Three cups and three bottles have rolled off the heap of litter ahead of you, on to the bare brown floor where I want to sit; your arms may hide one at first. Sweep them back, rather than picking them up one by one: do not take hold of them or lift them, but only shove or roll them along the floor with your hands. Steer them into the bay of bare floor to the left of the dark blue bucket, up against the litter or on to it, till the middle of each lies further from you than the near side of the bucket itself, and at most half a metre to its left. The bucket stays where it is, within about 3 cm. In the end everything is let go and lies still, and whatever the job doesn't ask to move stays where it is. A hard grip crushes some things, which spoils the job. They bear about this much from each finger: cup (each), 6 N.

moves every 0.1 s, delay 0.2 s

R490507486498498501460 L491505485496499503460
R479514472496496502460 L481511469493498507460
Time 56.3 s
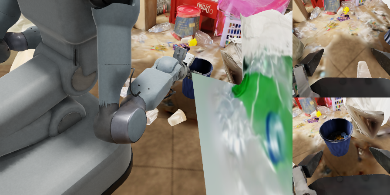C542 R552695510544558568584499446101e478637374 L470695579561559553565500424102e355640477

R469521457494495503460 L473514453490497510461e479481484
R464523452493494504479 L469516445488496511480e477478485
R462525448492494504491e499459463 L469516441488497511491
R463524448492494504500e501459466 L469516441487497512500
R462525448492494504500 L468516442487496512500e456476543
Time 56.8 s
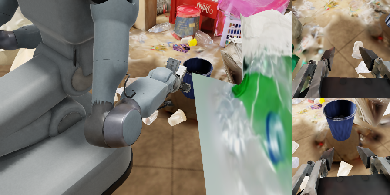C542 R537704490535567566589499454052e476625362 L456703557546577545570500429054e347633474

R462524449493493504500 L466517441488499513500
R469520457494495504500 L476515447489499509500
R477518464494496503500 L481511462492499507500e490492513
R488509482497498501500 L490505480496500504500e494496511
R497504493 L498500494
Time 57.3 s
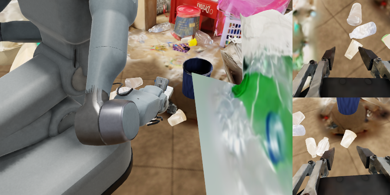C542 R520715468524576561593500463052e476609351 L441711532528591530575499434053e336625482

L501499499
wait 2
L498517489497506503509
L495534480495512506509
L491550475493516510507e504509565
L491557473492518511500e513512576
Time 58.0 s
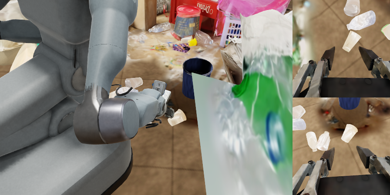C542 R519716466523577560593500464052e476607350 L440717526526594524569499428060e335626491

L493561484496514508500
L495564489497508504500
L495555493498503503500
L495544500e517511518
L509524509502499498500e515508521
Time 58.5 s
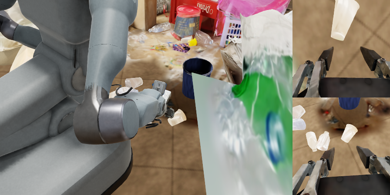C542 R519716466523577560593500464052e476607350 L437746517519598511554499416062e341632512

L517511519504499496500
L532502528506498493500
L540501533507497491500
L542500537507497490500e519510512
L540501538507497490500e519510512
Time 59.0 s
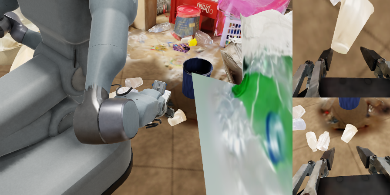C542 R519716466523577560593500464052e476607350 L449752526528594518556499417062e349637517

L540501539507497490500
L540502538507497490500
L539502540508497491500
L537502541508497491500
L537501541507497492500
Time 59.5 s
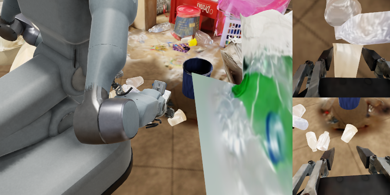C542 R519716466523577560593500464052e476607350 L470751546543584532561499421062e359642520

L536502542507497493500
L539501543505497495500e533514500
L537502542503497498500e536513502
L537500543501496499500
L537501544500496501500
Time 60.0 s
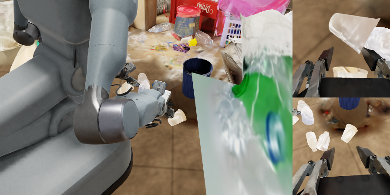C542 R519716466523577560593500464052e476607350 L490751565550576542564499423062e375648522

L535501541499497501500
L534500538499497501500
L521501528
L515501518
L504503508
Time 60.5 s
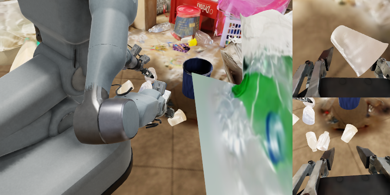C542 R519716466524577560593500464052e476607350 L507751584548576544568499427062e392650527

L501502502
hold
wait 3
R509510507506492499505 L492498492
R517521513512485498505 L483496484
R524531509512482497500 L476494477
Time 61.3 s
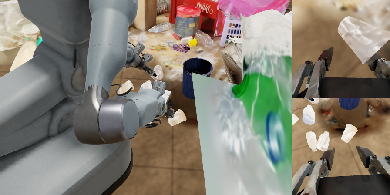C542 R520716469521573565595502468053e479609352 L508751585547577544568499427062e394650528

R522534509512482498500 L475492475
R522535508512482497500 L477483475
R520537506511482497500 L476476475
R516548502506489499500 L478467475
R515555501502496500500 L478462474
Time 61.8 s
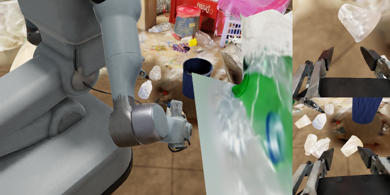C542 R529729476498553585600500502056e493622362 L494746574547577544568500427062e379649523

R505551499 L475463472499499500500
R503545497 L472468469497498501500
R491527504497500500500 L469477466496498502500
R481513513495500500500 L466481467495497503500
R468501524495499500500 L463486465494497504500
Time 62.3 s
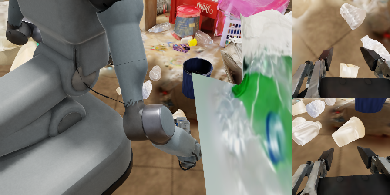C542 R532750478496553585600499505056e496637377 L480731560543579542570500429062e361644518

R459498530495498500500 L464486466495497504500
R452496531496498501500 L463487466495497505500
R452496530495499501500 L464487465495496504500
R451497528494499500500 L464487466495496504500
R451495528494498500500 L463488466494497504500e475480496
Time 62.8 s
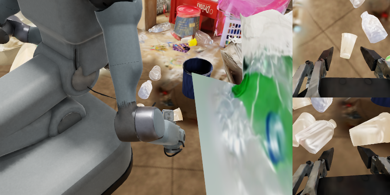C542 R515752490496562578600499506056e490638377 L461725543534587537575499434062e348637510

R450496527492498500500 L464488468495497504500e477479500
R452496527491499500500 L466488469496497504500
R451495529491499500500 L474490472495498503500
R452496529491499500500 L480492480496498502500
R453495531493498500500 L490495492
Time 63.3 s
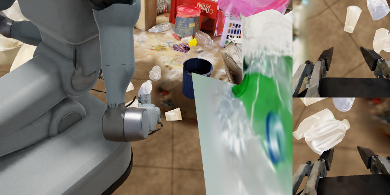C542 R492753502496575566600499508056e481641381 L443720527525592530578499438062e338629507

R455496532495498500500 L496498496
R460497532 Le501499511
R464498531 Le501499512
R475501521 L502498502
R483501514e507505511 L502499501
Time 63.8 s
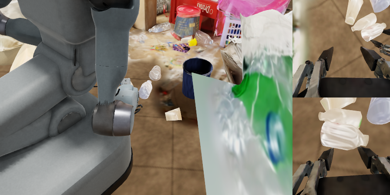C542 R471751517495579561600499509056e473647390 L441720524524593529579499439062e335627507

R493501505e511503505
R497501501
R499501498
R499501498
R499501498
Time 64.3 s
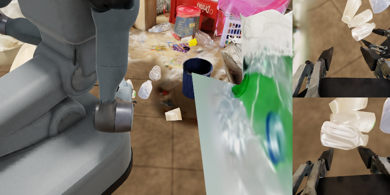C542 R467751521495579561600500509056e473648394 L441719525524592529579499439062e335627508

R499501498
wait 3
R501490487 L499500500500500500489
R502481474 L499500500500500500489
R503468463498498500500 L508518493499505501492
R504457461497496500500e518475457 L517536487498509502500
R519455465e523472458 L525540481498514504500
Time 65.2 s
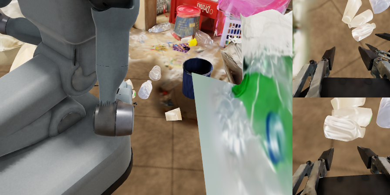C542 R467746511494581558599500511056e476643385 L442721524525593528578498437052e338629509

R532459468 L529534478497517505500
R551475474503503500500 L524538483497512503500e531521518
R560487482505505500500 L515546492499507502500e527516518
R565494480507507499500 L503547497500504502500
R563496475508509499500 L499542499
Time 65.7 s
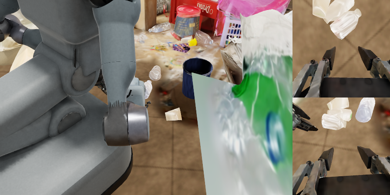C542 R485730496493579561599501510056e486630368 L454741515525595519563499422052e350639512

R561499469508509499500 L506526509503498499500
R561498469508509499500 L518511516504496496500
R562498468508509499500 L532502525506495493500
R561498469509508499500 L536501533507494492500
R550500473508506499500 L539501537507493493500
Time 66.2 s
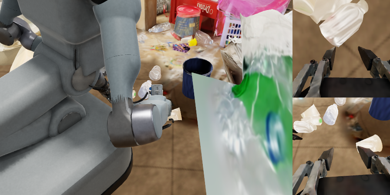C542 R516726484504567574600500495056e490621360 L462752520529592524565499424052e359644513

R540502477505505499500 L537501539506492495500
R520502487502503500500 L536501540503492498500
R508502494 L534501542501492500500
L535500544501492500500
L534500544501492500500
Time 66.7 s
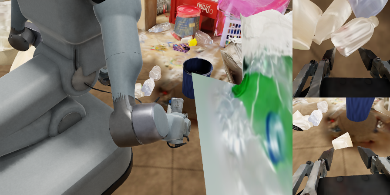C542 R531726476510561579599500488056e492619358 L481752538532588535575499434052e373650513

L532501544500493501500
L531501545500493501500
L531501546500492501500
L530502544500492501500
L528501542500493500500
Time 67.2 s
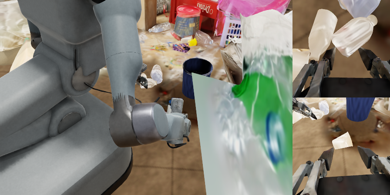C542 R531726476510561579599500488056e492619358 L498752559527588539583499444052e393653518

L525502539500493500500
L517502528500495501500e530492519
L513501518500497501500e521492518
L504501511
L500501504
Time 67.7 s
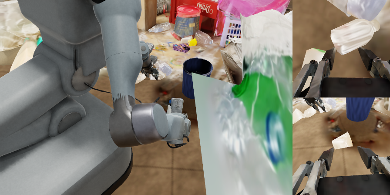C542 R531726476510561579599500488056e492619358 L510751575523588541588499452052e409651524

L499502499
L500502499
L500501499
hold
hold
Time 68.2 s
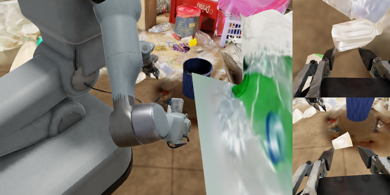C542 R531726476510561579599500488056e492621360 L510752576523588541588500452052e410651526

hold
R503513510506497499494 L496493490
R506526520513494498494 L491486482
R507546515508496499500 L486478472
R506559506 L484471470
R502551502 L484465468e468501498
R501540499 L482463468e467499501
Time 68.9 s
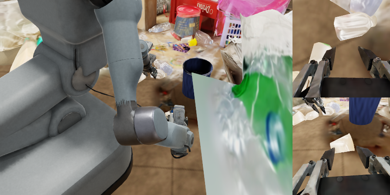C542 R533740483506550586600499494051e493632370 L504744567522588542588501453052e401652523

R499523509498499500500 L474466473501502498500
R496511522498497500500 L467471473501504497500
R492500539499495500500 L457478479502504498500
R489499547498495500500 L455481481503505498500
R484497552498494500500 L453484482503505498500
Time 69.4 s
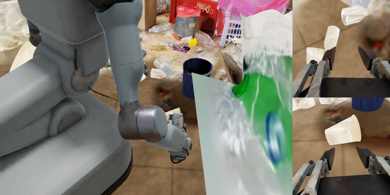C542 R532751490503553585600500497051e494641383 L489729555525587542586499450052e381649522

R481497552498494500500 L452484482502505498500
R480497550498494499500 L454484483502505498500
R479497550498494499500 L456485484502505498500
R479497550498494500500 L464489486501504499500e462476497
R479497550498494500500 L472491489501503499500e471481496
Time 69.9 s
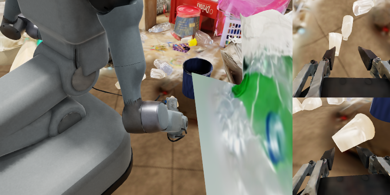C542 R522752514495557582600500507051e496646394 L466721548532584545582499443052e356640523

R479498550498494499500 L486494494
R479499549498494499500 L494498498
R481499549498494499500
R483499548497494499500
R486499545497494500500
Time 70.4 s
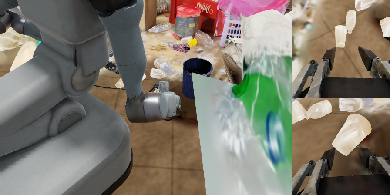C542 R511751539487561578599500517051e497651410 L459719545534583544580499441052e347633523

R489500543498495500500
R495501531498496499500
R496502520498497499500e514497520
R500502508e512497509
R501502501
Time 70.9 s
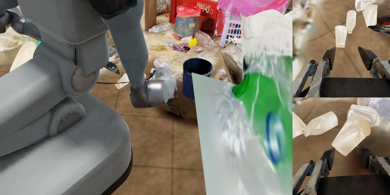C542 R506750557481563575597501524051e499653426 L459719545534583544581499441052e347633523

R502502498
R501502498
R501502498
hold
hold
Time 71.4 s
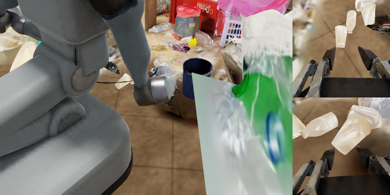C542 R506751557481564575597500525051e502652427 L459719546534583544581499441052e347633523

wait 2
R503493491 L500521499501506500506
R505486482 L499542498502512499506
R506477475501502500500 L492563500503516500500
R505470473502503501500 L491571501503519499500
R505463471502504501500 L490562502503516500500
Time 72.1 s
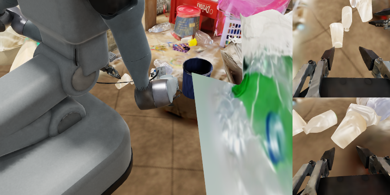C542 R508747550482565574597499524051e503651418 L461732544544580540570497429057e347633524

R507460470502505500500e503487451 L489550503503511501500e509508498
R506463467502506500500e500484451 L505528510501503501500e513513493
R504469463502506500500 L515513518500496502500
R503476458501506501500 L529501532500492500500
R505481455501507501500 L532500539500490501500
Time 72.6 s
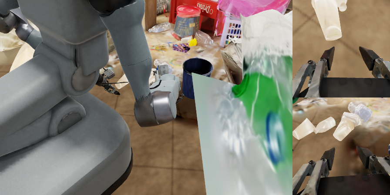C542 R512731533489563577599499514051e503645395 L461752547549580536559499420057e353637526

R508482454501506500500 L529500547500489501500
R507482454500504500500 L528499549500489500500
R509481457499503500500 L522500551500489501500
R508481460500503500500 L521501550499489501500e532514500
R506485468 L520500551500490501500e534513501
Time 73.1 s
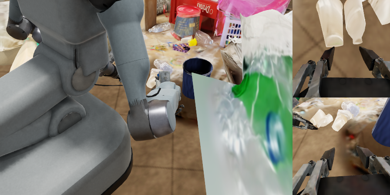C542 R516723509496564577600500506051e500633374 L475752567541580543573499432057e367644526

R504490475 L520500551500490501500
R502494488 L519501548499490501500
R501497496 L519501546499490501500
R500497501 L513501534500492501500
R500498501 L510500524500495501500
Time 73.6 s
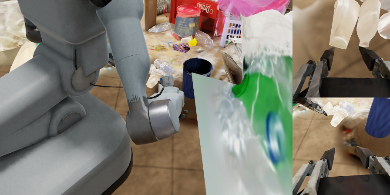C542 R518719499497564577600500504051e501625365 L486752591533581548584499445057e382649528

L504502510
L502501504
hold
hold
hold
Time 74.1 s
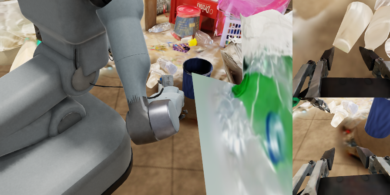C542 R518719499497563577600500504051e500625365 L488752597530582550586500449057e388649530

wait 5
L493489488
L485479476
L481464463
L481453457
L496454459499506498500
L507460462499511498500
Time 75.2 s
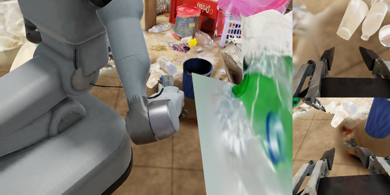C542 R518719499497563577600500504051e500625365 L480740585528582550586501449057e378648527

L518468468500517499500
L525476468500523500500
L530478471500525500500
L532477473500524500500
L531479475500522500500e509484538
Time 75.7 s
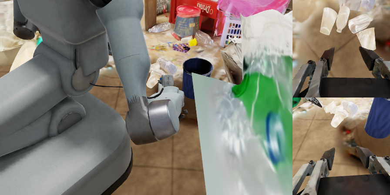C542 R518719499497563577600500504051e500625365 L488726567542583536565499424057e369643531

L528481478500520500500e512482541
L516488490501512500500
L506494497501504499500
hold
hold
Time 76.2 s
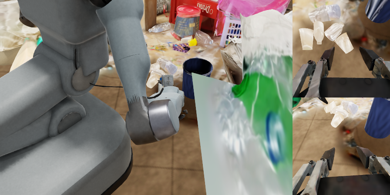C542 R518719499497563577600500504051e500625365 L499719559550583524544499410057e372638544

hold
hold
hold
hold
hold
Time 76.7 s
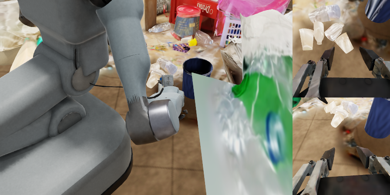C542 R518719499497563577600500504051e500625365 L499719559551583524543499410057e373637545

L500522500500505500500
L500543500500511499500
L494563505501515499500
L494570508502517499500
L492562509502514501500
L494549509502510501500
L510526515501505499500
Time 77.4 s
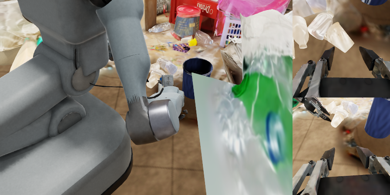C542 R518719499497563577600500504051e500625365 L499745557559580510518498402057e378637548

L522512521
L534501534501499498500
L536499541502499497500
L528500537502499498500
L523500526
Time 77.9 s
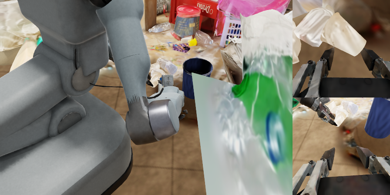C542 R518719499497563577600500504051e500625365 L511752567562578507513498401057e390639549

L513501513
L505500507
L500501503e499502497
Le499503497
hold
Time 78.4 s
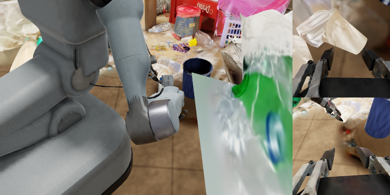C542 R518719499497563577600500504051e500625365 L517751573563578508513500401057e399639550

hold
hold
hold
hold
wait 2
L487491499
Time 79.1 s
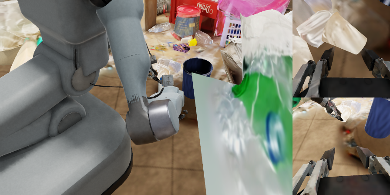C542 R518719499497563577600500504051e500625365 L517752574563578508514499401057e396639550

L475482497
L465469496
L465458490
L466453489500499497500
L466453488500498496500
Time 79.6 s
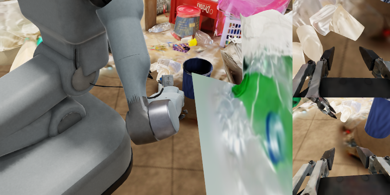C542 R518719499497563577600500504051e500625365 L503742573561578509515500401057e381634551

L467457487501491492500
L468460490502485489500e448487478
L472469485501486490500e457491477
L476473490501488492500
L489483495501493495500
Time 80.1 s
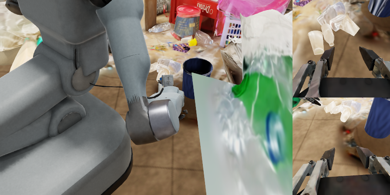C542 R518719499497563577600500504051e500625365 L485723570568570524532501405057e358626549

L497494496
L502497499
L501497500
L501498500
hold
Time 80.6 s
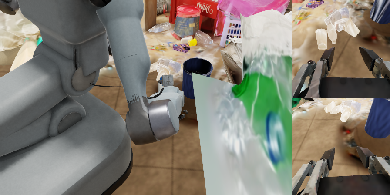C542 R518719499497563577600500504051e500625365 L482719569569567528538500407057e351624545

hold
hold
hold
hold
hold
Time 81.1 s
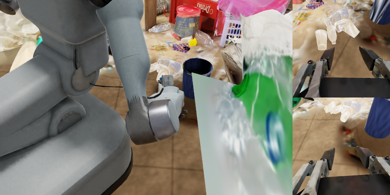C542 R518719499497563577600500504051e500625365 L482719569569567528538500408057e351624545

hold
hold
hold
hold
hold
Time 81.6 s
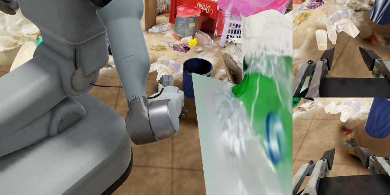C542 R518719499497563577600500504051e500625365 L482719569569567528538500408057e351623545

hold
hold
hold
hold
hold
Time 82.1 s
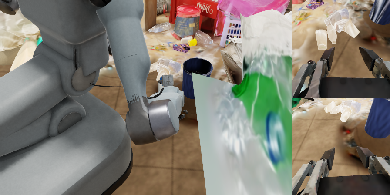C542 R518719499497563577600500504051e500625365 L482719569569567528538500408057e351623545

done
